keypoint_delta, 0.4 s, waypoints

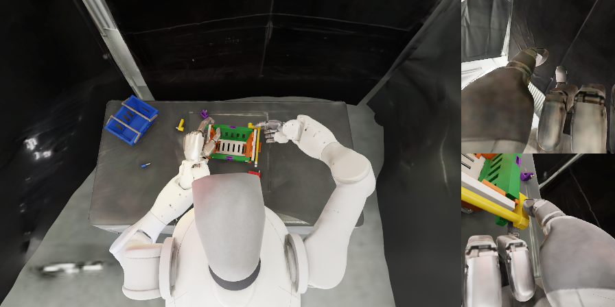R 111 1119 503, -98 17 11, -17 -98 3, 16, tips -45 -81 196, -43 -105 196, -25 -77 96, -5 -80 91, 13 -87 82. L -62 962 439, 63 19 75, -62 -45 64, 23, tips -44 79 195, -43 110 194, -25 77 98, -4 79 93, 14 85 83. Camera 1210, 0 95 32, 100 0 0

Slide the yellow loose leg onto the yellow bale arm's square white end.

R501500497498484502503516501t500500500 L500500500497498503503502497t500501500i500499500
